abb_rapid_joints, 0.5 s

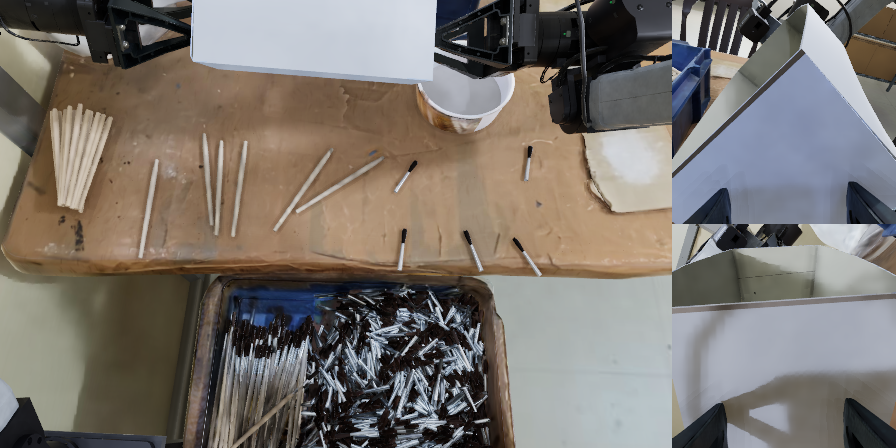R joints 8 138 80 79 -86 78, 448 -77 153, -8 100 3, 54 6 -84, 59. L joints 6 132 113 -82 79 86, 442 188 188, 6 -98 -18, -96 -11 25, 58. Camera 59 10 553, 39 4 -92, 4 -100 -2
T_ROB_R: MoveAbsJ [8.0,137.8,79.9,78.7,-86.1,77.9], vmax, fine, tool0;
T_ROB_R: g_MoveTo 58.8;
T_ROB_L: MoveAbsJ [5.7,132.2,112.9,-81.7,79.3,86.5], vmax, fine, tool0;
T_ROB_L: g_MoveTo 57.7;

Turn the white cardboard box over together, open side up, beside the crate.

T_ROB_R: MoveAbsJ [8.1,137.9,80.0,79.5,-86.2,78.3], vmax, fine, tool0;
T_ROB_R: g_MoveTo 59.4;
T_ROB_L: MoveAbsJ [5.7,132.3,113.0,-82.0,79.3,86.6], vmax, fine, tool0;
T_ROB_L: g_MoveTo 58.7;
